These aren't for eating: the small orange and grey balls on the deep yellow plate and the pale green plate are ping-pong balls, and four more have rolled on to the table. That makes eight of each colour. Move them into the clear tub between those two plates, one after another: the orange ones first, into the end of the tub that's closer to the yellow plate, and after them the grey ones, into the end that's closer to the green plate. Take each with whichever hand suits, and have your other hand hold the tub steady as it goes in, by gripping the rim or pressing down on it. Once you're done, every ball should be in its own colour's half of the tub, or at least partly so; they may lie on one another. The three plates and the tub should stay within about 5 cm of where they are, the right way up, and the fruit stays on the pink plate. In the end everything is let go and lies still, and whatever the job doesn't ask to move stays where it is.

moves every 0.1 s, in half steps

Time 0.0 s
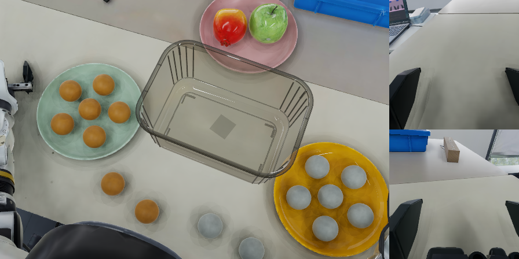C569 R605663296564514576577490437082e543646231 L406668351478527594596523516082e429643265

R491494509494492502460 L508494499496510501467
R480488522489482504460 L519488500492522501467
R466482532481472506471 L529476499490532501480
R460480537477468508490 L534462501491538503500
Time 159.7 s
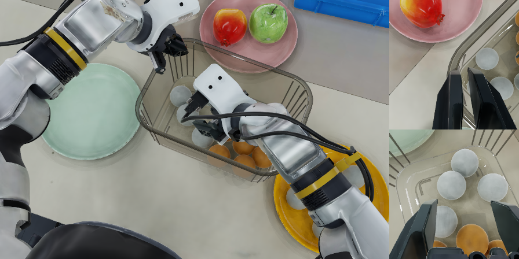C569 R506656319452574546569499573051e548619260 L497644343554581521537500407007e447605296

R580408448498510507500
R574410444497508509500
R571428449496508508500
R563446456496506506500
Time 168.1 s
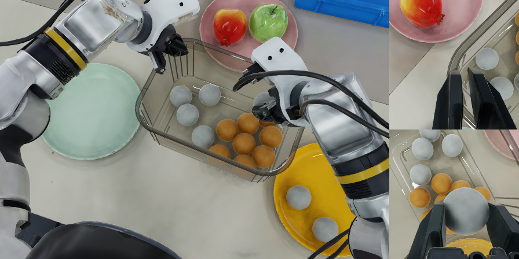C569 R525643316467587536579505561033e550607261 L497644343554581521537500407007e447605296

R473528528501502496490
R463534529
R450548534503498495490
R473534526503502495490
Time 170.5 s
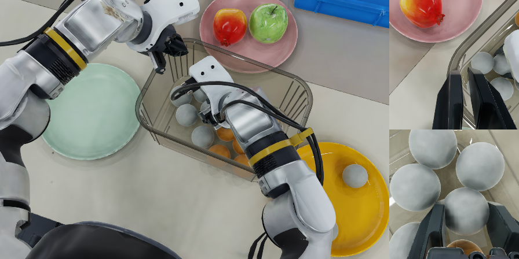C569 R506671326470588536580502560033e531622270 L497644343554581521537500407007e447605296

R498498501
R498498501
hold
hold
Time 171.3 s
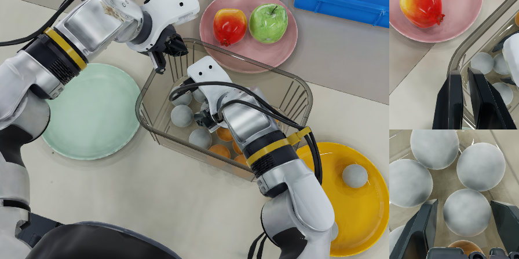C569 R506671326471589536579501561051e531621270 L497644343554581521537500407007e447605296

hold
hold
hold
hold
R504474494
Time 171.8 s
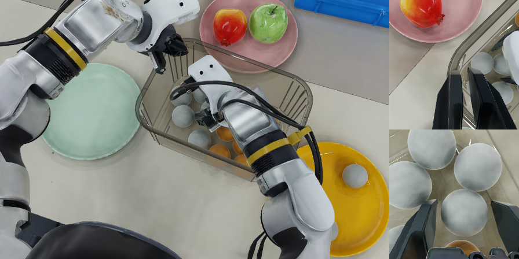C569 R507670326472589537580500561051e532621270 L497644343554581521537500407007e447605296

R508450487
R518428477502498506500
R527422472505498509500
R544410462508500512500
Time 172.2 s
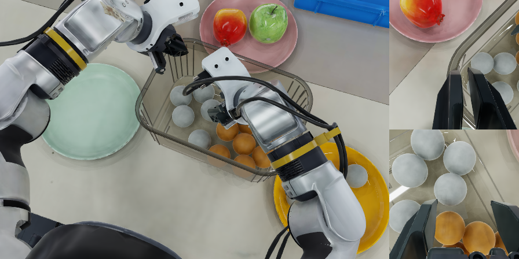C569 R513658323472588540580498560051e540617267 L497644343554581521537500407007e447605296

R549400452509500516500
R558402441510502518500
R566408434510504518500
R552428434509502516500
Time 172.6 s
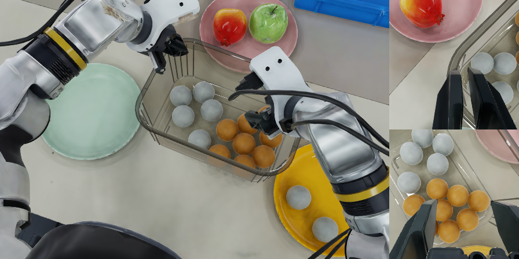C569 R527643314469583547583499556051e553613257 L497644343554581521537500407007e447605296

R540446438509504514500
R539458441506506513500
R530468458505506509500e530478446
R530480456504506507500e528476438
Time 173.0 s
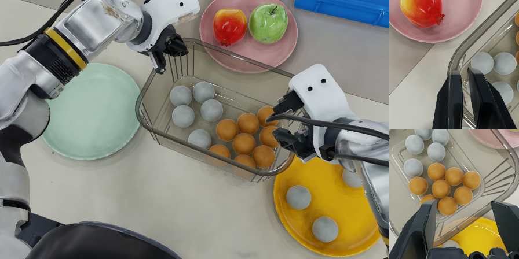C569 R535636305467580551585501553051e560610245 L497644343554581521537500407007e447605296

R533496447501508508500
R539504434499510509500
R525494456503508508500
R522504459501508504500
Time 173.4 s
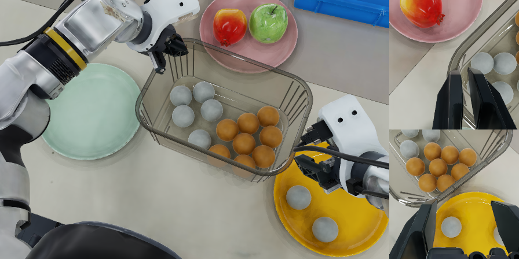C569 R542637295469580552588504547051e564608232 L497644343554581521537500407007e447605296

R525520454499512503500
R535530442496516501500
R521516461501510502500e496472436
R516516467503510501500e490464444
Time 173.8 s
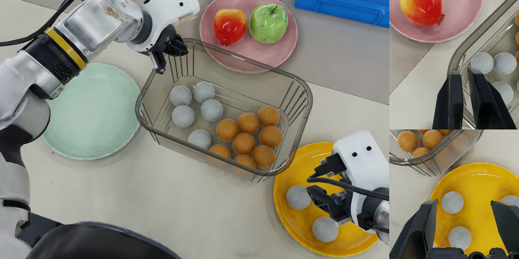C569 R547644285473582550591505540051e564605221 L497644343554581521537500407007e447605296

R518530465500512500500
R519542456496514501500
R514516478506510498500
R511508488508508497500
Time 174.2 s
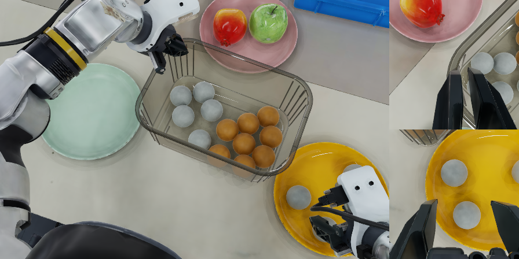C569 R549653276476584548594509532051e562602213 L497644343554581521537500407007e447605296

R515504493506508494500
R519518481497508492500
R516520480496508493500
R515518482496506495500
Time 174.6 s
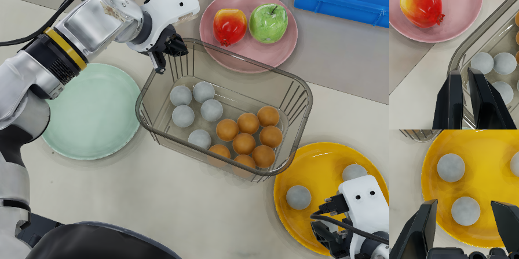C569 R551655274479584549595507529051e561606210 L497644343554581521537500407007e447605296

R511516484497506497500
R512514485497506497500
R510512486497506497500
R509514484497504497500
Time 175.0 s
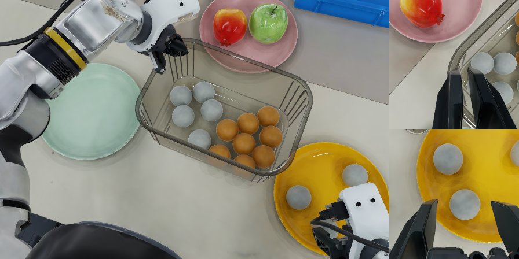C569 R552658272481585549596506526051e561607208 L497644343554581521537500407007e447605296

R509514484495504497500
R509510489
R508506491
R506506492
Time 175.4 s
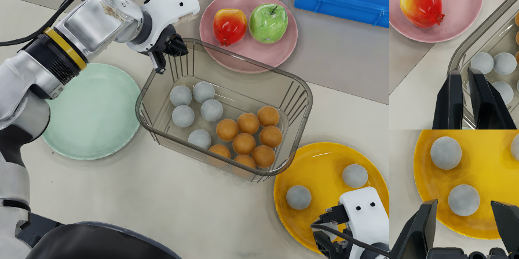C569 R552659271482586549597506526051e560608207 L497644343554581521537500407007e447605296

R506504492
R504502494
R504502494
R503502497
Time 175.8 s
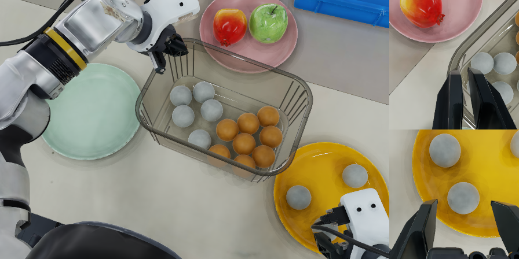C569 R553659270483586548597505525051e560608207 L497644343554581521537500407007e447605296

hold
hold
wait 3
R499518504
R499530509502502499500
